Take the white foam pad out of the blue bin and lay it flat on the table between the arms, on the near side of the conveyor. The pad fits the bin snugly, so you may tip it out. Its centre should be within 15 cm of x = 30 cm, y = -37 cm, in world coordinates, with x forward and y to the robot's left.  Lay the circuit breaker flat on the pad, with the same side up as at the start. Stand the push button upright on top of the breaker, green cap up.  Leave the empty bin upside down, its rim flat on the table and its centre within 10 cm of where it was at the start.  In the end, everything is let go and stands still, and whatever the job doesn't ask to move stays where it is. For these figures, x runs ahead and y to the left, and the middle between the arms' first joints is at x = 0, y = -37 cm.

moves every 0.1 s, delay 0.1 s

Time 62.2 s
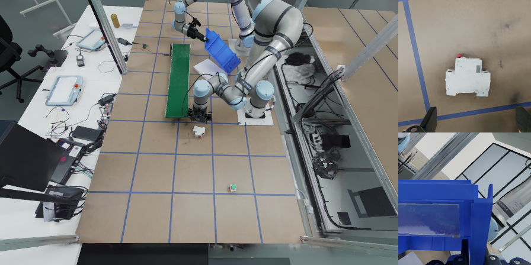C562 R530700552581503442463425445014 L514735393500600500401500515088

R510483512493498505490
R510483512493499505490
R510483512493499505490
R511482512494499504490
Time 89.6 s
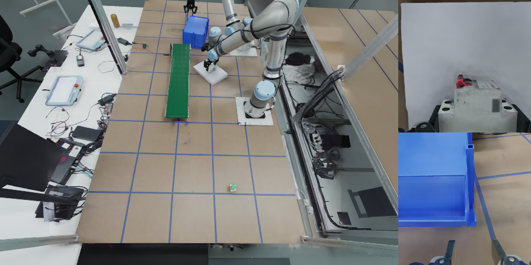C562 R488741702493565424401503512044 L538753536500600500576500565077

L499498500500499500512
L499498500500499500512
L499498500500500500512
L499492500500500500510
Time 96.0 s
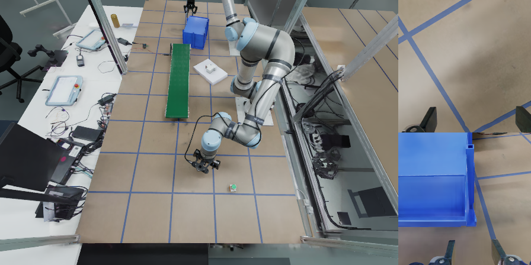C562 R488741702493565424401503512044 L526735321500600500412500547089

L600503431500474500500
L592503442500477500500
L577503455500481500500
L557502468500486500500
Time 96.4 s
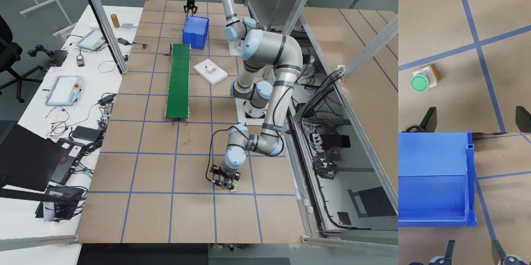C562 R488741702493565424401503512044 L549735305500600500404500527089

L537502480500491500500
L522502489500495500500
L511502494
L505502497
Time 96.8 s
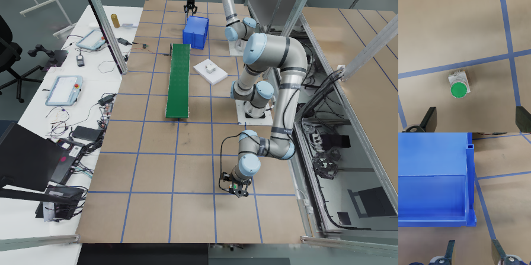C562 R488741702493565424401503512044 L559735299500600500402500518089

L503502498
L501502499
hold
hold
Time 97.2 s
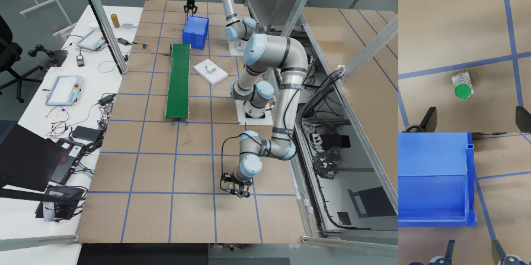C562 R488741702493565424401503512044 L560735298500600500402500517089

hold
hold
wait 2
L502504498500500500487
L504508496500500500487
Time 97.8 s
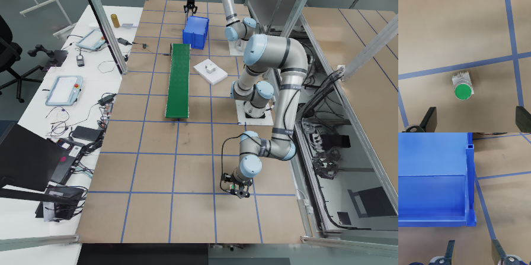C562 R488741702493565424401503512044 L560736298500600500402500517089

L506512493500500500478
L508515492500500500478
L508517492500500500483
L508518493500500500484
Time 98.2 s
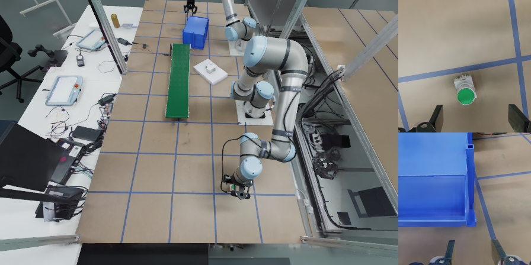C562 R488741702493565424401503512044 L562738297500600500402500517072

L507520494501500500485
L506521496501500500487
L504522498501500500491
L502523499500500500492
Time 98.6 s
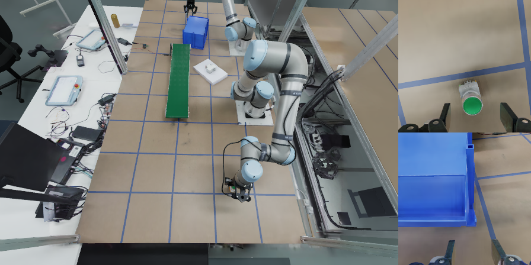C562 R488741702493565424401503512044 L563742295500600500402500517057

L501523500
L501523501
L501520501
L501517502
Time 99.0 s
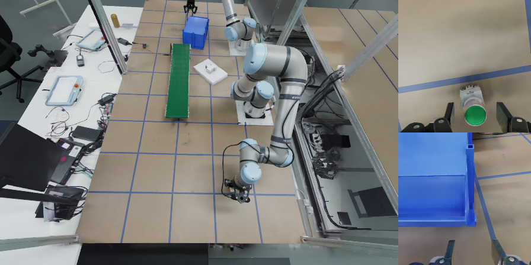C562 R488741702493565424401503512044 L563748294500600500402500517052

L501513502501500500460
L501509502501500500460
L500506501501500500460
L500504501
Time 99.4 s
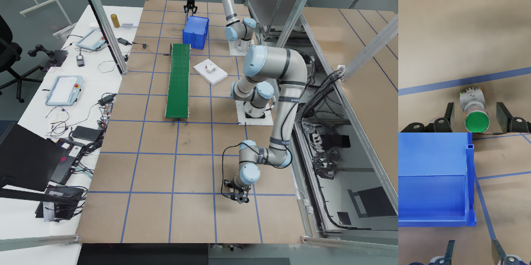C562 R488741702493565424401503512044 L564751295500600500401500517044

L500503501500500500464
L500502501500500500473
L500496501500500500473
L500491501500500500473
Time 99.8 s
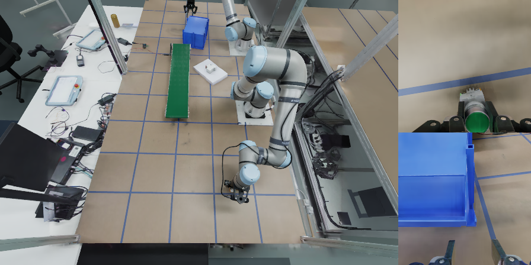C562 R488741702493565424401503512044 L564751294500600500401500517027

L500485502
L500480502
L500476500
L500475500
L500474500
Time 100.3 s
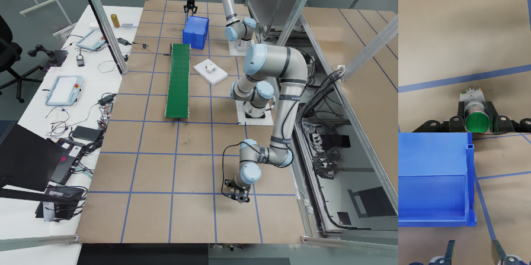C562 R488741702493565424401503512044 L564747295500600500401500517027

L500474500
L500474500
L500474500
L500474500
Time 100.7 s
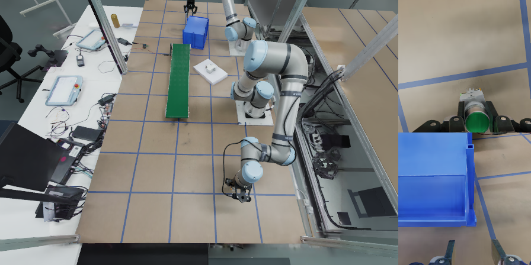C562 R488741702493565424401503512044 L564742295500600500401500517027

L500474500
L500474500
L500474500
L501475500
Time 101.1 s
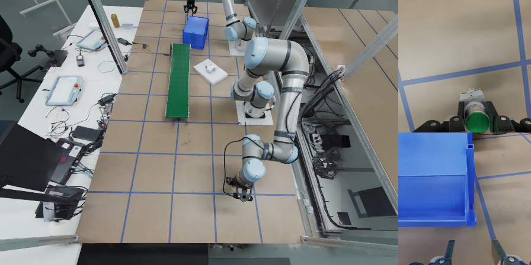C562 R488741702493565424401503512044 L563735295500600500401500517027

L501475500
L501480500
L501486500
L500491500
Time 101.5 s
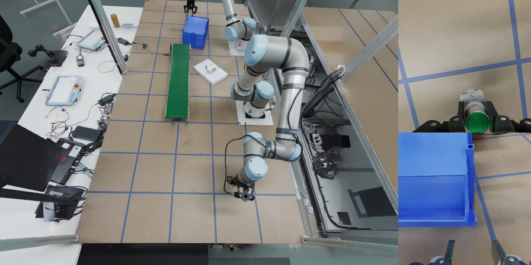C562 R488741702493565424401503512044 L564731295500600500401500517027

L500494500
L500496500
L500497500
L500498500
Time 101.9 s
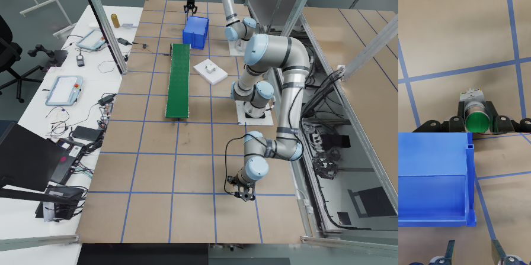C562 R488741702493565424401503512044 L564730295500600500401500517027

hold
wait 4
L497500502500501500490
L486500507500503500490
L470499515500507500490
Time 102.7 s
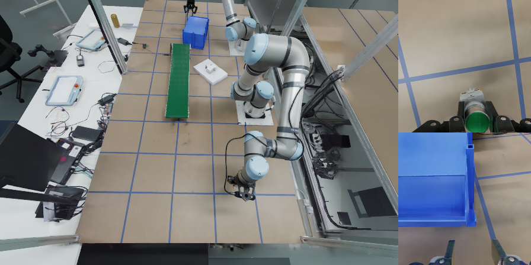C562 R488741702493565424401503512044 L563729295500600500402500518027

L450499526500512500490
L429498540501517500490
L410498555501522500490
L394497572501526500490
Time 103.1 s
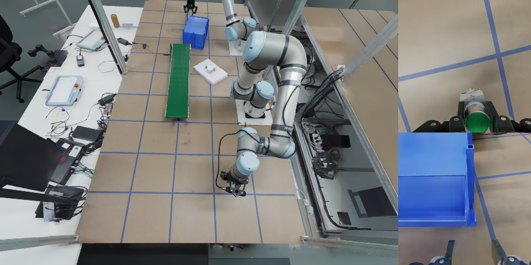C562 R488741702493565424401503512044 L550728301500600500404500528027

L414498561500521500490
L406498576500524500490
L400497593500528499490
L419498578500523499490
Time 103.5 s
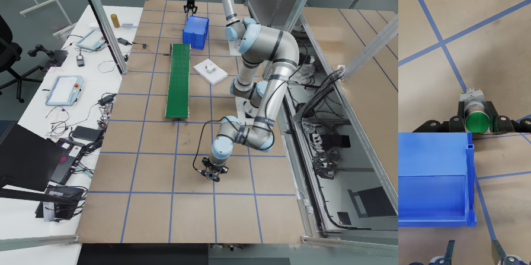C562 R488741702493565424401503512044 L530728315500600500410500544027

L410497599500528499490
L436498577500521500490
L426497602501526500490
L420497629501532500490
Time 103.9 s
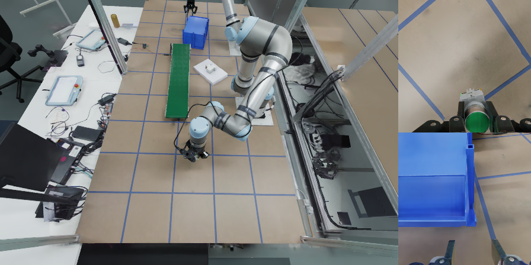C562 R488741702493565424401503512044 L509727336500600500422500562027

L435497609501527500490
L432497636500532500490
L453498603500524500490
L452497631500530500490
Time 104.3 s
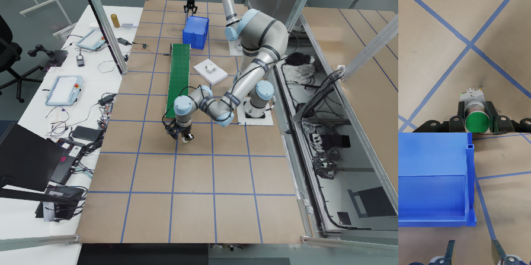C562 R488741702493565424401503512044 L492726364500600500439500579027

L466498601500523500490
L467497632500529500490
L477498602500522499490
L481497634500529499490
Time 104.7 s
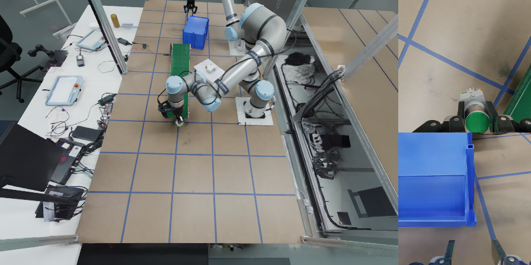C562 R488741702493565424401503512044 L480725395500600500460500592027

L488498604500523499490
L495497635500529500490
L499498604500523500490
L509497633500529500490
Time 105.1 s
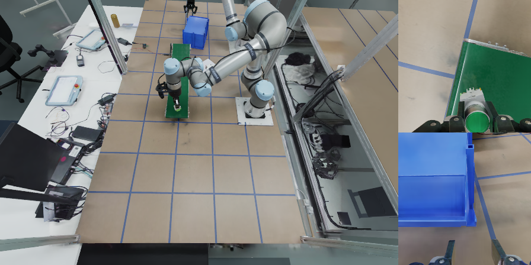C562 R488741702493565424401503512044 L477724424501600500481500598027

L510497602500523500490
L521496628500529500490
L536496647500534500490
L533497622500528500490
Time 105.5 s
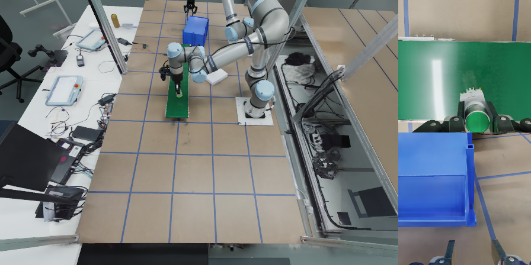C562 R488741702493565424401503512044 L480723452500600500503500600027

L548497635500532499490
L539498597500523499490
L553497609500527499490
L567497616500530500490
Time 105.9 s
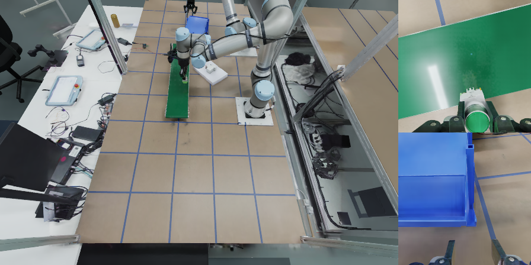C562 R488741702493565424401503512044 L489722482500600500527500596027

L557498594500525500490
L569497598500528500490
L577497596500528500490
L586497596500530500490
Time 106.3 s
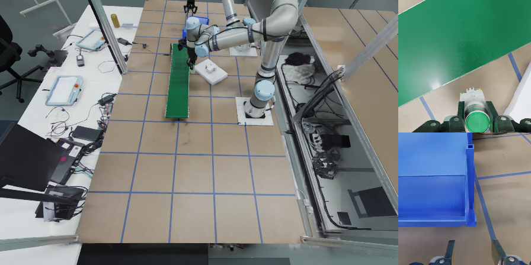C562 R488741702493565424401503512044 L502721504500600500546500589027

L570498573500523500490
L571498566500522500490
L567498557500520500490
L565498551500519500490
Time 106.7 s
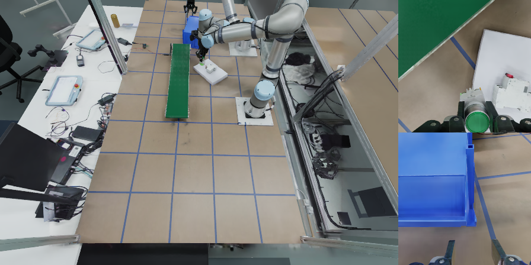C562 R488741702493565424401503512044 L520720524500600500563500577027

L558499542500517500490
L545500531500513500490
L530500519500509499490
L518501511500505499490
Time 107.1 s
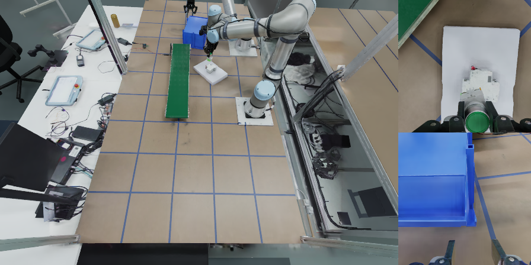C562 R488741702493565424401503512044 L534719534500600500574500568027

L509501505
L505501502
L503501501
L502501500
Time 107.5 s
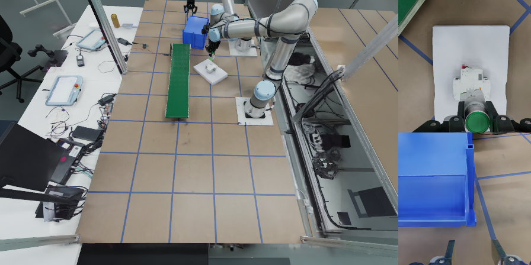C562 R488741702493565424401503512044 L537719536500600500576500565027

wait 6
L499517501
L499549501
L500565501
L501558500
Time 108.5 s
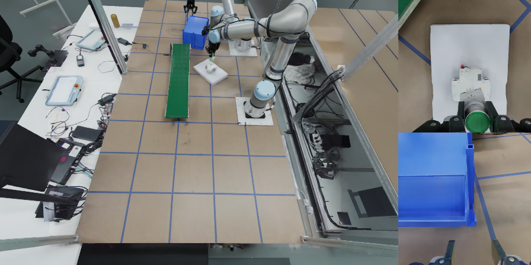C562 R488741702493565424401503512044 L537726536500600500576499565027

L501542500
L501525500
L500513500
L500507500
